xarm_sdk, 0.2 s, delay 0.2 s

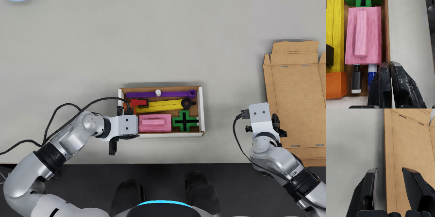R 300 -264 74, 72 -27 -64, 5 -90 43, 30. L 248 85 47, 5 -64 -77, -100 -5 -2, 2. Camera 60 6 938, 28 1 -96, 3 -100 0
right.set_servo_cartesian([300.0, -263.9, 74.1, 146.0, -39.1, 26.3])
right.set_gripper_position(312)
left.set_servo_cartesian([248.5, 84.7, 47.5, -178.8, -40.0, -87.6])
left.set_gripper_position(25)

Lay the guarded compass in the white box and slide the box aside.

right.set_servo_cartesian([297.3, -267.2, 55.6, 145.4, -38.8, 26.1])
right.set_gripper_position(303)
left.set_servo_cartesian([248.6, 84.7, 47.5, -178.8, -40.0, -87.6])
left.set_gripper_position(0)
